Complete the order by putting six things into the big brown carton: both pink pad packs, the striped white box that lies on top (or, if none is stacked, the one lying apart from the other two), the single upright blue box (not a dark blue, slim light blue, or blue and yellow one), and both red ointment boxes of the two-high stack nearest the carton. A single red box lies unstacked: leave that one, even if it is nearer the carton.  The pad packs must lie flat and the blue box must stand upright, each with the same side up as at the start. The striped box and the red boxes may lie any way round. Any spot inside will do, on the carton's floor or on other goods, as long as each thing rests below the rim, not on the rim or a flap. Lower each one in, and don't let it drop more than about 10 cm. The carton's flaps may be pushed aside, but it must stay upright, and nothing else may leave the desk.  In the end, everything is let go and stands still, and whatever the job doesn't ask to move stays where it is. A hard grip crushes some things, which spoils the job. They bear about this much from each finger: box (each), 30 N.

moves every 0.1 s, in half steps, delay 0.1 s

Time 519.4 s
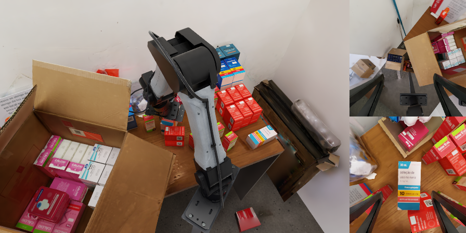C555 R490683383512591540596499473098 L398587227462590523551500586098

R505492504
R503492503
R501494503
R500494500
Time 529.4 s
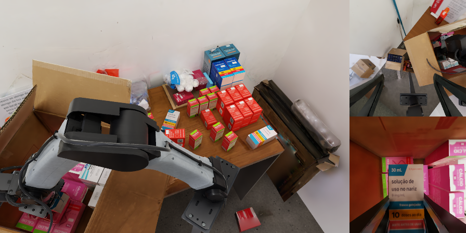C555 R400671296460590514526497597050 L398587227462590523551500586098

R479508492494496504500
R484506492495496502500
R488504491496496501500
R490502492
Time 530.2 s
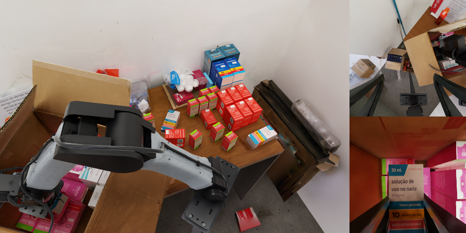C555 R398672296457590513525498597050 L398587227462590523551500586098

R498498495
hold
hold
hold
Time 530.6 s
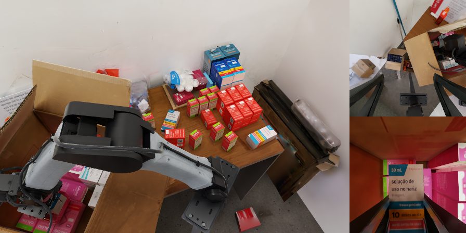C555 R397672296457590512524499597050 L398587227462590523551500586098

hold
hold
hold
R498482495499500502515
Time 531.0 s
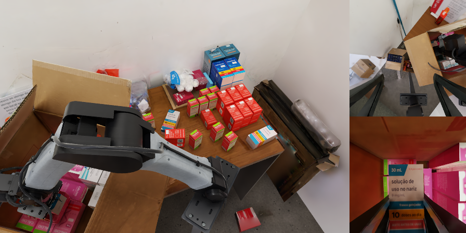C555 R397672295457590512524499597050 L398587227462590523551500586098

R495466490500498506515
R491466490499498508509
R489466494501500509500
R503428492501500509500
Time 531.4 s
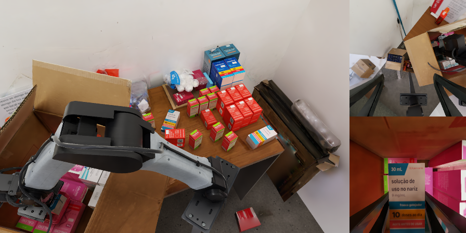C555 R398673295458590510524500597064 L398587227462590523551500586098

R515390488500500511500
R552376481500498517500
R586382469501496522500
R628418481502496513500
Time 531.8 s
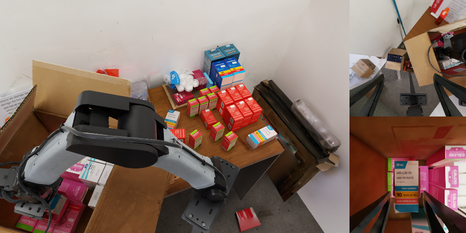C555 R403661294456589510522500598064 L398587227462590523551500586098

R644444497501496509500
R626424535502500507500
R603396561504500508500
R588378575504498508500
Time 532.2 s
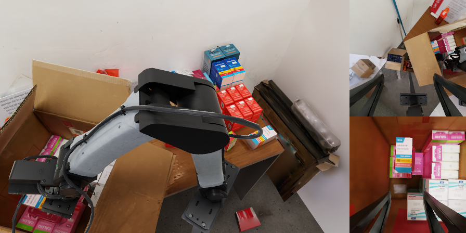C555 R427647295454589508520501598064 L398587227462590523551500586098

R590382580504494506500
R602406576505490504500
R606420572504486506500
R616446572504484508500
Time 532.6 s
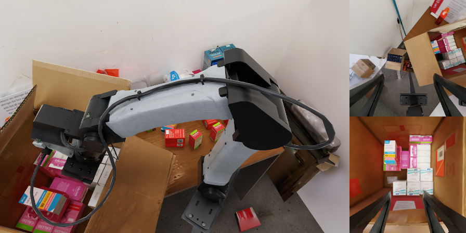C555 R443629310454588510521500598064 L398587227462590523551500586098

R630478569505482504500
R635512562504480499500
R633528557506476500500
R619544554506474500500
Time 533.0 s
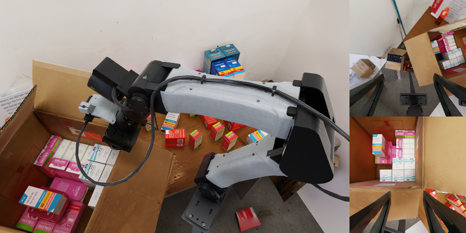C555 R463625324454588511522499598064 L398587227462590523551500586098

R606552549506472502500
R590576550500470500500
R583596552496468501500
R569612557495466502500
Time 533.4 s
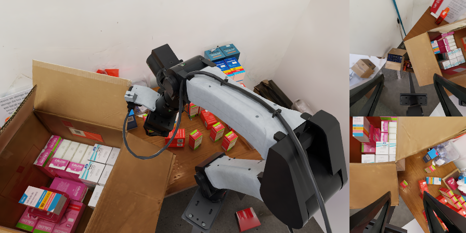C555 R484636339455589510520500598064 L398587227462590523551500586098

R558616564500466506500
R545620563504470508500
R536622560504472508500
R530622551501476509500
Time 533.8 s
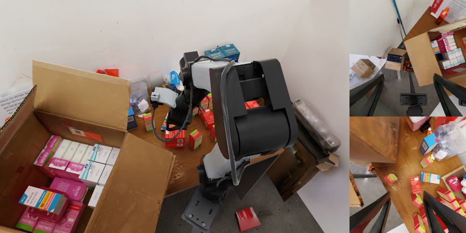C555 R493653353454589505512501599064 L398587227462590523551500586098

R528616546499480508500
R515596540502486507500
R502578537506488506500
R492552521506492506500
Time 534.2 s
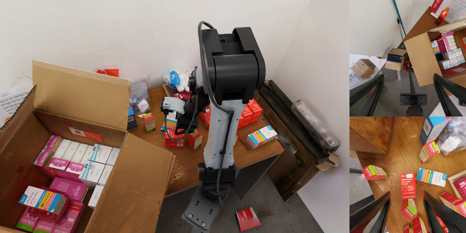C555 R498674361452588499505503600064 L398587227462590523551500586098

R491538507502496505500
R493516502
R494506498
R494498500
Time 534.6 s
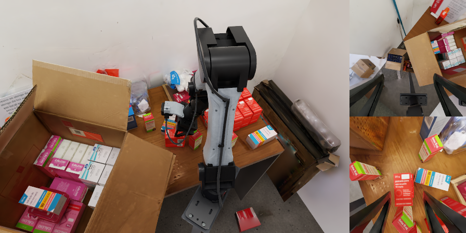C555 R497681363451587499502503600064 L398587227462590523551500586098

R494498500
R494498498
R494498498
R495498496
R498500495
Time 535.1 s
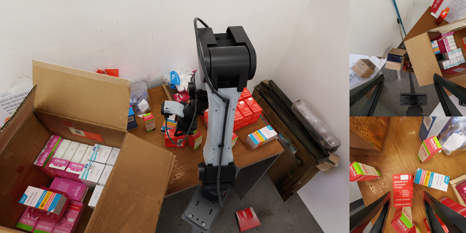C555 R497680364450587500502502600064 L398587227462590523551500586098

R498500493
R500500494
R500500494
R500500494
R500502494
R501500496
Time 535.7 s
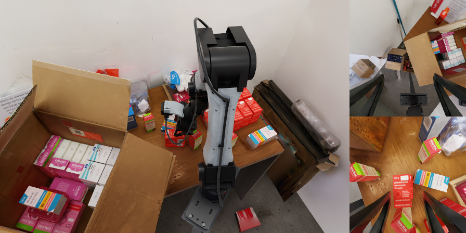C555 R496680364450587500502502600064 L398587227462590523551500586098

hold
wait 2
R499508497502494501500
R499518496501488503500
R498522495501488503500
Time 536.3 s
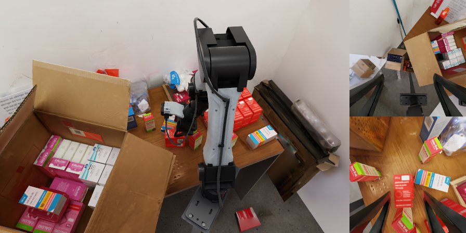C555 R496681363450586499500501600064 L398587227462590523551500586098

R498526493499492502500
R498518499
R499512496
R500510494
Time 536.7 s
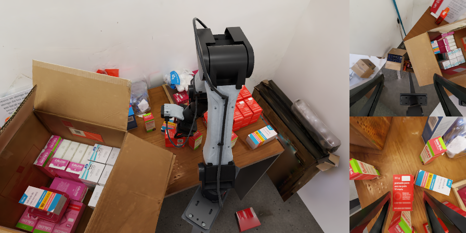C555 R496683363449586499497500600064 L398587227462590523551500586098

R500510494
R500510494
R500510494
R499506496
hold
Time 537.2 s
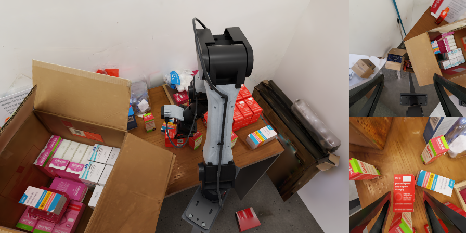C555 R496684362449586498497501600064 L398587227462590523551500586098

hold
hold
R498512499
R497522501
R496530499
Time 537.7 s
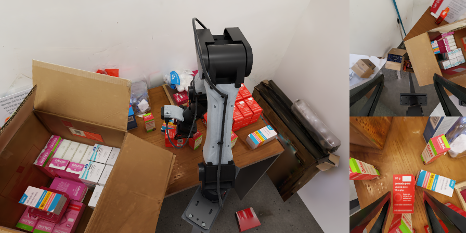C555 R496686363449586498497500600064 L398587227462590523551500586098

R495532496
R495526496
R496522494
R496512494
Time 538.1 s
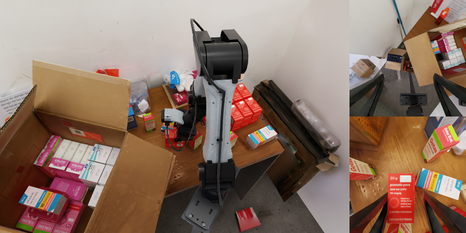C555 R496690363449586498497500600064 L398587227462590523551500586098

R496506494
R495502496
R497502497
R497502497
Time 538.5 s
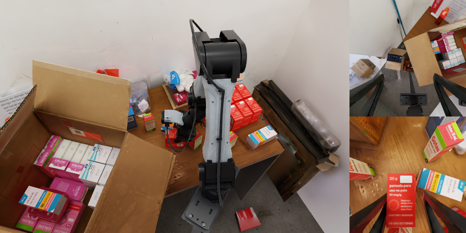C555 R496691363449586498496500600064 L398587227462590523551500586098

R497500497
R497500497
hold
hold
hold
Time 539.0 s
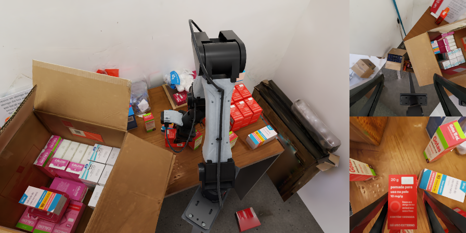C555 R495691362449586497497501600064 L398587227462590523551500586098

R500500500500500500495
R499500502500500500495
R500500500500500500493
R499500502500500500493
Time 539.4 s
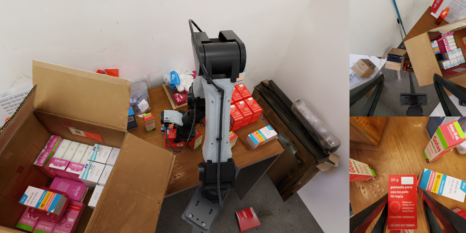C555 R495691362449586497497501600058 L398587227462590523551500586098

R500500500500500500493
R500500500500500500493
R500500500500500500493
R500500500500500500493
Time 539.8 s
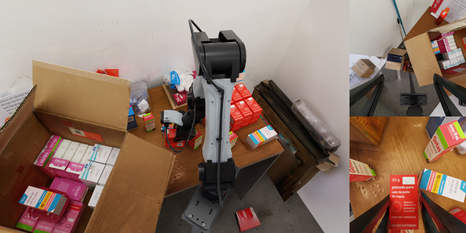C555 R495691362449586497497501600048 L398587227462590523551500586098

R501500503500500500493
R500500500500500500493
R500500500500500500493
R502500501500500500495
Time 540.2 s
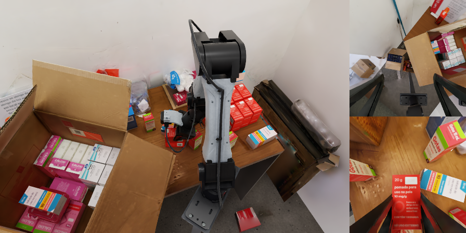C555 R495691362449586497497501600042 L398587227462590523551500586098

R500500500500500500495
R501500503500500500506
hold
hold
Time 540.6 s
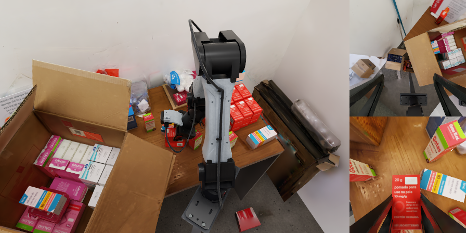C555 R495691362449586497497501600042 L398587227462590523551500586098

hold
R499490508504500499500
R499482515506500500500
R499446515508500501500
R499410515508500501500
R497368508513500500500
R496350499515502501500
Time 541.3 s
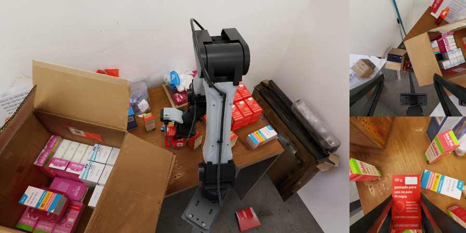C555 R495684361449586495497504600042 L398587227462590523551500586098

R495350473515504501500
R493360449511506500500
R492370429506508500500
R493374425504510499500
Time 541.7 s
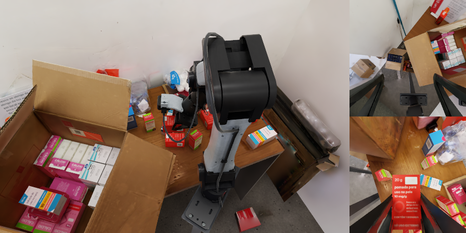C555 R495659355449586499498500600042 L398587227462590523551500586098

R489378424506510500500
R482380425507512498500
R464384434509512499500
R450382444508516501500
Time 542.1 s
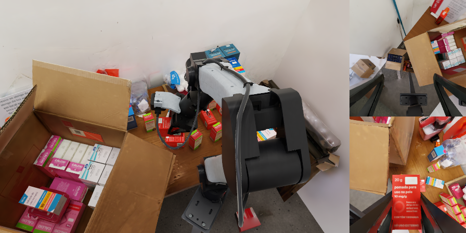C555 R491638337448586500500500600042 L398587227462590523551500586098

R437396458508520503500
R428412465504524501500
R415440471495526496500
R401456479492530493500
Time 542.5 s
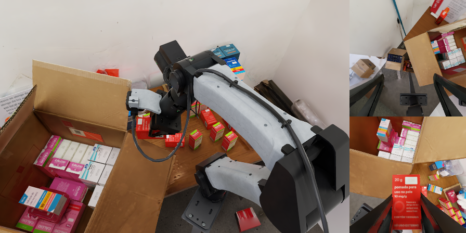C555 R479625328447585500498498600042 L398587227462590523551500586098

R387468482496534494500
R378474485498536495500
R376498489503536499500
R375514499506536502500
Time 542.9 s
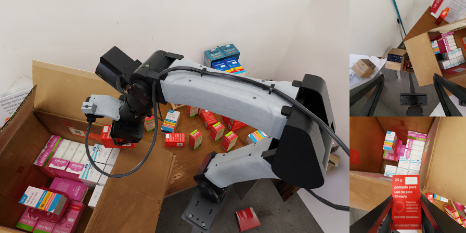C555 R458623320450587498501502600042 L398587227462590523551500586098

R394552506506534502500
R406576513507532505500
R424598515506528502500
R445626512504524495500
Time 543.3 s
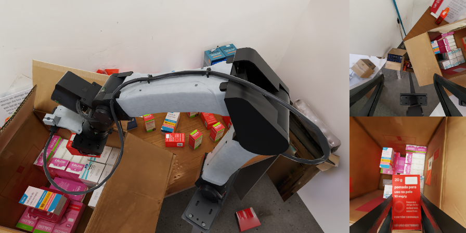C555 R436632319446584504511502599042 L398587227462590523551500586098

R436618517503522492500
R420598522505520493500
R409558529506518496500
R391514535508514503500
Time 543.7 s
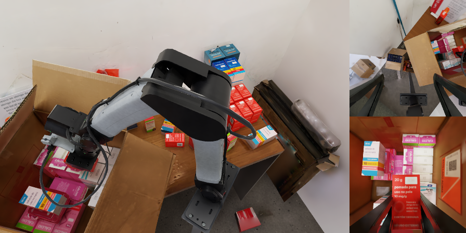C555 R425656319452588506518503598042 L398587227462590523551500586098

R402492535510512508500
R423500530510510508500
R454518522509508503500
R463526519508508503500
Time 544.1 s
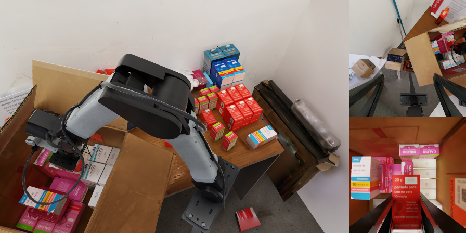C555 R412661322453588508522503598042 L398587227462590523551500586098

R473518516509506505500
R475510516508506507500
R482498515509506505500
R489498513508506503500
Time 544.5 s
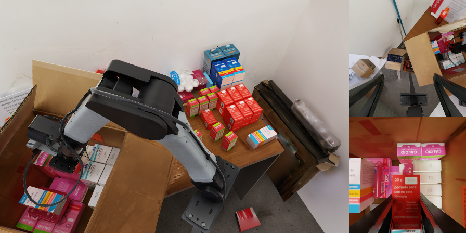C555 R410666322452587509523503597042 L398587227462590523551500586098

R491496512508504501500
R493496512506504500500
R493496512506504500500
R493496512508504501500
R494496511506504500500
R495496509506504502500
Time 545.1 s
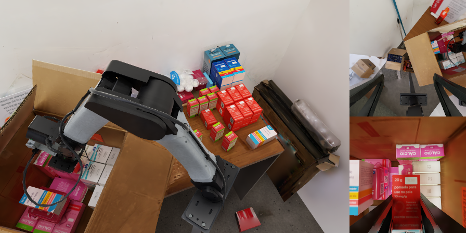C555 R409666323452587510523501597042 L398587227462590523551500586098

R495496507
R498496506
R497496501
R498496499
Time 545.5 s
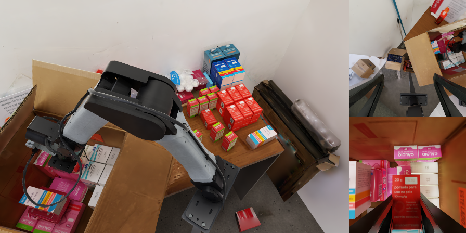C555 R409666324452587513525499597042 L398587227462590523551500586098

R498496499
R499498497
hold
hold
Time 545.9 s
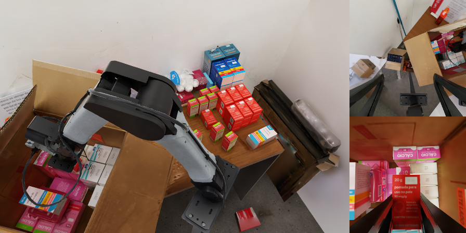C555 R408666324451586514525499597042 L398587227462590523551500586098

hold
hold
R499484496499496502520
R496468494499496504520
R495468496498496506511
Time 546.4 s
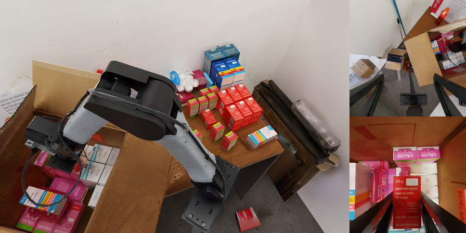C555 R409666324452586514525499597061 L398587227462590523551500586098

R493468495500496506500
R502432494499496508500
R512396491501496509500
R541364487500494511500
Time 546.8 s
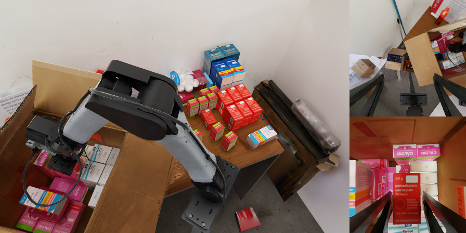C555 R410664324453587513525499597061 L398587227462590523551500586098

R562354482500492511500
R598376476499492508500
R622408474499490504500
R638432478498488499500
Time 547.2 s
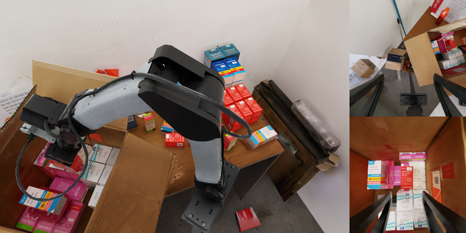C555 R424640320449585513523499597061 L398587227462590523551500586098

R640438485499488497500
R640444500499488496500
R640450508500488494500
R640460519499486491500
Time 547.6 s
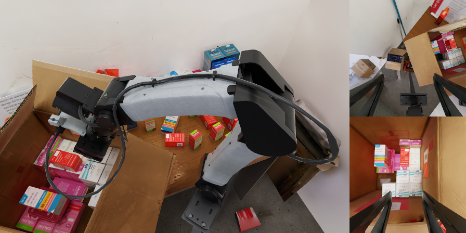C555 R444630320451587511521499598061 L398587227462590523551500586098

R638468525500484489500
R636480530498480489500
R631486533498476487500
R615514540495472485500
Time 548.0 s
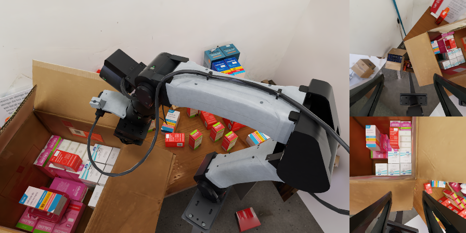C555 R470625327460591510523499597061 L398587227462590523551500586098

R598536546494470487500
R576566555497468490500
R566594558497466490500
R551620553497468490500
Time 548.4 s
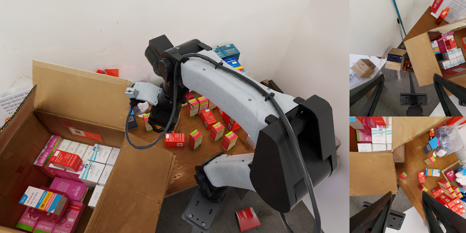C555 R487632338469595507519499598061 L398587227462590523551500586098

R540632547497470490500
R533638538493474491500
R534638536491478490500
R536638535491482490500
